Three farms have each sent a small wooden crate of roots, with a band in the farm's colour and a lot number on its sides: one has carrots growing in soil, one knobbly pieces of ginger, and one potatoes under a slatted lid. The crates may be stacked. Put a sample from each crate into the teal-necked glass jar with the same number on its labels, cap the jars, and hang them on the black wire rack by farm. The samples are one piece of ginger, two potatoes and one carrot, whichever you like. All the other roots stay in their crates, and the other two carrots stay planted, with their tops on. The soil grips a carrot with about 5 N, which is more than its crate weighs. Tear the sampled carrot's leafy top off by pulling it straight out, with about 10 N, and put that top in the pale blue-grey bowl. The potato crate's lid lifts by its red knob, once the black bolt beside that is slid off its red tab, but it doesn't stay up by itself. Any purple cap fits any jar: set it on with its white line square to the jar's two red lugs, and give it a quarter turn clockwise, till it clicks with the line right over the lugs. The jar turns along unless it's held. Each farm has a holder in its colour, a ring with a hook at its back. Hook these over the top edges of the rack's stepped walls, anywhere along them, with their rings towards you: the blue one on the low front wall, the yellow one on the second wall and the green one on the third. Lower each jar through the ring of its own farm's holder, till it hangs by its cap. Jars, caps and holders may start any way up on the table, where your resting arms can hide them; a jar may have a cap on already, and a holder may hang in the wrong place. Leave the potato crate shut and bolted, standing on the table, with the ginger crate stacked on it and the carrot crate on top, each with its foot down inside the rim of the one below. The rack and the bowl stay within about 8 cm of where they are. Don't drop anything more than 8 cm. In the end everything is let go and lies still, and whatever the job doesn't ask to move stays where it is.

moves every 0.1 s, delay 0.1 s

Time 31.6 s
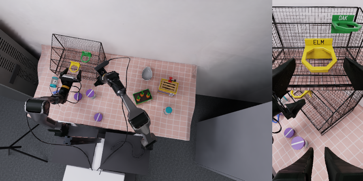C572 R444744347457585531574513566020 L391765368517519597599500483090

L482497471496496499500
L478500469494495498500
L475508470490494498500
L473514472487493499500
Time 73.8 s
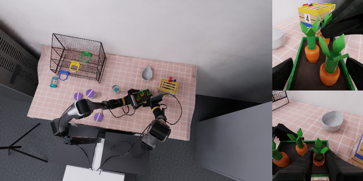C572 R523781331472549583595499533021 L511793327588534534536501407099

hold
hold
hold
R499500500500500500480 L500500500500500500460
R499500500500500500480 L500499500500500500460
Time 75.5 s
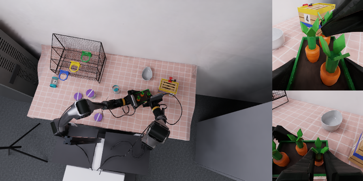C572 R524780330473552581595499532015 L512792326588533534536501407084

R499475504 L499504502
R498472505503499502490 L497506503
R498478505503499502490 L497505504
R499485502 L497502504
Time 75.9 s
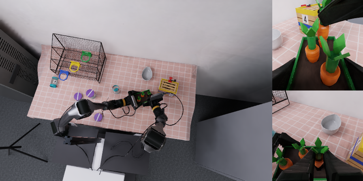C572 R523773331472550582594500533014 L512792326588533534535501407084

R500488502 L498502503
R501487502 L498501502
R501490502 L498501502
R501490502 L498500503
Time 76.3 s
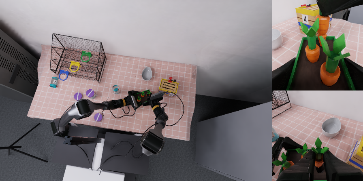C572 R523770330471550582594500533014 L512792326588533534535501407084

R501490502 L498500502
R502488502 L497499502
R502490502 L497499502
R502494502 L498499502
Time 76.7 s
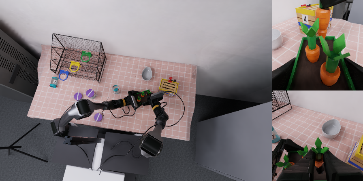C572 R522768330471550582594500534014 L512792326588533534535501407084

R502496502 L498499502
R502497502 L497499502
R502497502 L497499502
R502497502 L498499502
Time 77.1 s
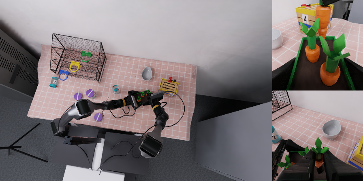C572 R522768330471550582594500534014 L512792326588533534536501407084

R502497502 L498499502
R501498501 L498500502
L499500502
hold
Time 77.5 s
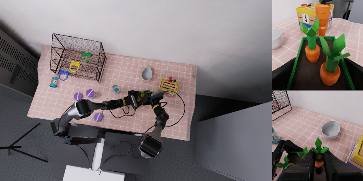C572 R523767331471549582594499533014 L511792326588534534536501407084

hold
hold
L499499500500500500517
L499499500500500499517
L500499500500500499515
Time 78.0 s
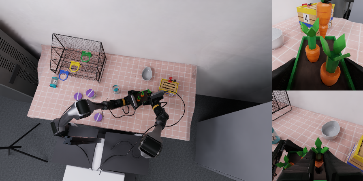C572 R523767331471549582594499533014 L510793327587535535537501407098

L502496497
R499488500501496500490 L490491491
R497476499503493499490 L476487488
R496474499503492500490 L475486490
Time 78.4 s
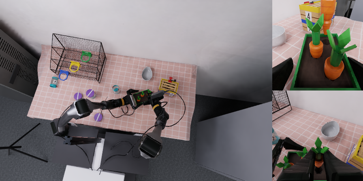C572 R523764331470549582594498535014 L506793325587536534537500407099

R490467499505489496490 L475470490501503497500
R488460499508487492490 L475455491501506496500
R477463497508485494490 L477448492502508496500
R467472495507484498490 L481451493502509496500
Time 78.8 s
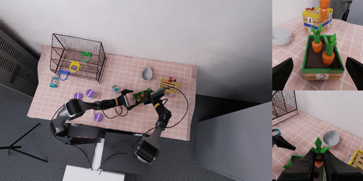C572 R521752331464545582588488546014 L497780324589533532534500406099

R459480494505484501490 L482458494503508497500
R455487491504483501490 L478464495504508500500
R454492489503483501490 L475467496505508501500
R455495488503483501490 L473468497505508502500
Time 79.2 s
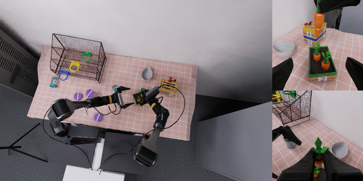C572 R508747329451542576579485559014 L490766323592529526526503403099

R454500488503483500490 L469473496506508503500
R453504488504484500490 L465478496508508505500
R453505489505485500490 L463482495509508506500
R455508491505487500490 L461489494509508507500
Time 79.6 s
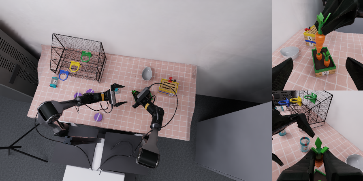C572 R493748325437539567566482573014 L479757323593530521518512402099

R457511493505489500490 L459494493508508509500
R463514495504491500490 L463498493507507508500
R467516496503492500490 L466501491506506508500
R471516496503492500490 L471504490506506508500
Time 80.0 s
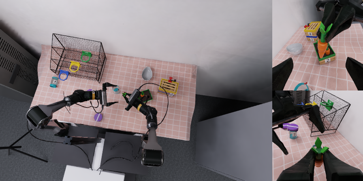C572 R480750322429535561556476579014 L466755322591537518510522403099

R474515496502493499490 L475505490505505507500
R484511498501496500490 L485504492503504505500
R487510498500497500490 L488504493502504504500
R488511498500497500490 L490505494502503504500
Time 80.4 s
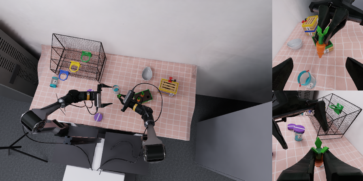C572 R473753321425534557550473582014 L459756320589542517505528404099

R487511497500497500490 L490506494501503504500
R488510497500497500490 L491505494501503504500
R491509498 L493505495501502503500
R492509498499498499490 L498505495501502502500
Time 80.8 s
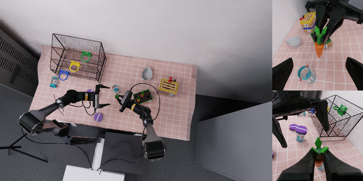C572 R469754320423533554547472584014 L455757319587546516502530405099

R492509498499498499490 L502506496
R492509498499497500490 L504507497501502502500
R493507498 L504507498501502502500
R495505499 L503507498
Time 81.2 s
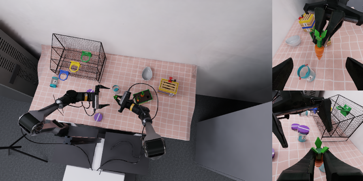C572 R467756320422534553545471585014 L455758319587546516500532405099

R496503499 L503506499
R497503499 L503506500
R497502499 L502506500
R498502498 L502506500
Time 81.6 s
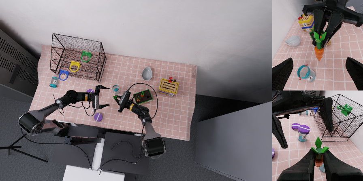C572 R467756320422534553545471585014 L455758319587547515500531405099

R498502498 L502504500
R498501498 L502502500
R498501498
R499501499
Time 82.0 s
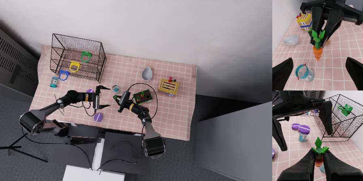C572 R466757320422534552545472585014 L456760318587548515499531405099

hold
L501498501
hold
hold
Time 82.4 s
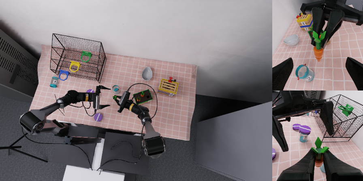C572 R466757320421534552544472585014 L456760318587548515499531405099

hold
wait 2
L503501500499499501460
L506502500498499501460
L508504501498499501460
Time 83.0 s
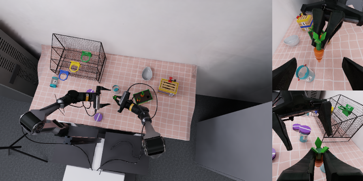C572 R466757320421534552544472585014 L457760318586548515499531405065

L508504501498499501469
L509504501498498501482
L509503501498498501494
L509504502
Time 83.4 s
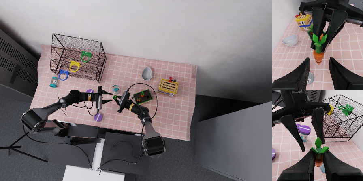C572 R466757320421534552544472585014 L460761319586549515499530405035

L508504502
L508505502
L508505502
L506503501
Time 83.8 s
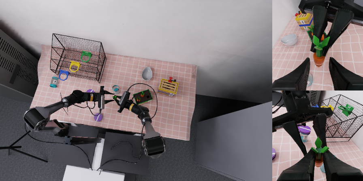C572 R466757320421534552544472585014 L463763319585550515500528404035

L506502501
L506503501
L505502501
L505503501
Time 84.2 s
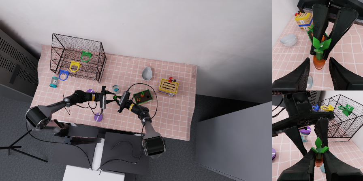C572 R466757320421534552544472585014 L464764319585550515500528404035

L506503501
L505503501
L503501501
hold
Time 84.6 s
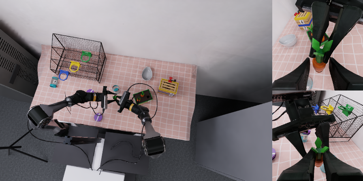C572 R466757320421534552544472585014 L466765320585550515500528404035

hold
hold
hold
L500500500501501500466
L500500500501501500466
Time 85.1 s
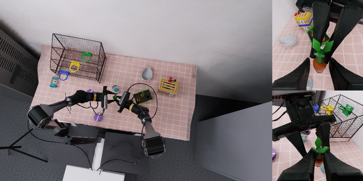C572 R466757320421534552544472585014 L466765320585550515500529404023

L500500500500501500478
L500500500500500500478
L500500500500500500478
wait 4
R499495499502500501490 L498504501499499501490
R497491499503499502490 L495509502499499503490
R497488499504499503490 L493513504499498504490
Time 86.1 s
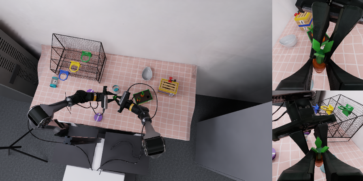C572 R466757320421534552544472585013 L466765320585550515500529404023

R496484499504498504490 L492516504498498505490
R495480499505498505490 L490520504498497506490
R493476499506498506490 L489524505498496507490
R492473498507497506490 L487527507498496508490
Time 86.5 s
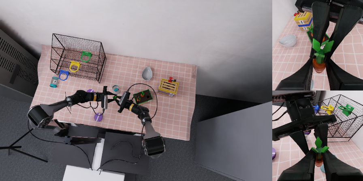C572 R466757319421534552544472585013 L466765320585550515499529404023

R491469498508497507490 L485531507497496509490
R491469498508497507490 L485530506497496509490
R491467498509496508490 L484532507497495510490
R490464498509496509490 L483535508498494511490
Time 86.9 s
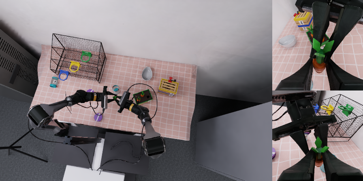C572 R466757319422534552544472585013 L466765320586550514499529404023

R489462497510496510490 L482537509497494512490
R488460497510495510490 L480539509497494513490
R490463498509496509490 L481536508497494512490
R496479500505498504490 L488519502498497506490
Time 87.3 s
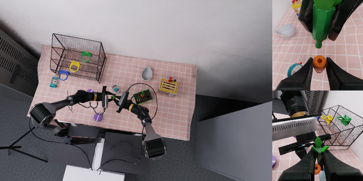C572 R463748318417523551543469585013 L462774323579559518501527404023

R498488501503500502490 L493510500499498503490
R499491501 L494508499
R499493501 L495506499
R500493501 L496505499
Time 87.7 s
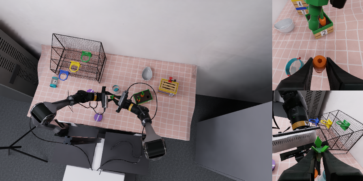C572 R463747318416521550543468585013 L461776323578561518502526404023

R500494502 L496505499
R500494502 L496505499
R500495502 L496504499
R500497501 L498502499
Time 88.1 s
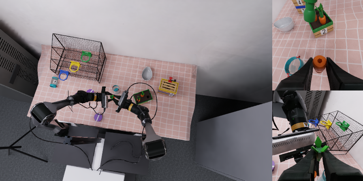C572 R463746318416520551543468584013 L460777323577561518502526403023

hold
hold
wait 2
R507501515501505498490 L497495507497498497490
R513501529502509495490 L493491513494495495490
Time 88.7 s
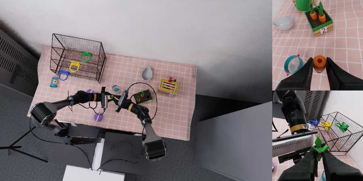C572 R463745319417520551544467584013 L460777323577562519503526403023

R514502531502510495490 L493490514494495494490
R518506536501512493490 L494488513493495494490
R521507539501514493490 L495487514493495493490
R524508543501515492490 L494485516492494492490
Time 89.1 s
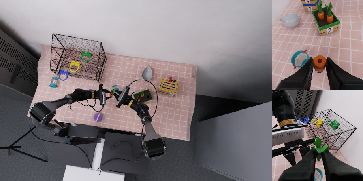C572 R466744329424522561551462577012 L456775328578559520512518402023

R519507531500511494490 L497486512495496493490
R520508531499511493490 L498487512495496494490
R523509533499513493490 L498487512495496494490
R528509539499515492490 L497485514494496493490
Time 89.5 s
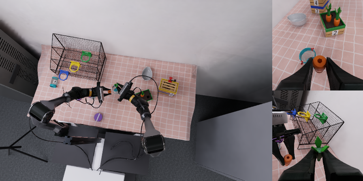C572 R472744340434525570557457570012 L454772332580556522520511403023

R522508529499511494490 L498488510496497494490
R524509528498511493490 L499489509496498495490
R526510530497512492490 L499490508496498495490
R531511535497515491490 L499489509496498495490
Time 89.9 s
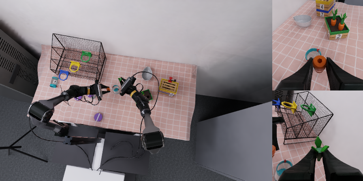C572 R478745350445529578563453562012 L452770335581553524525505403023

R535513536496516491490 L499491509496498495490
R536514535495516491490 L500492508497499496490
R536515533494515492490 L501493506497499497490
R537517531493515491490 L502493504
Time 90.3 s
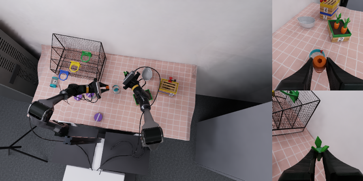C572 R489748363463537585568449552012 L451768338582551525529501404023

R538518529492516491490 L503494502
R537518526492515492490 L503495501
R538520524490514492490 L503495501
R539523523488514492490 L503495501
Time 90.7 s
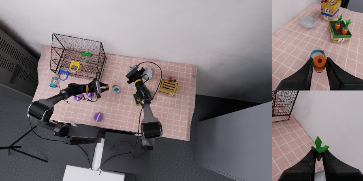C572 R498751371478544587571446545012 L451768338582551525529500404023

R535522518489513493490 L502496500
R536525515487513493490 L501498500
R537528514485513494490
R531525511487511495490
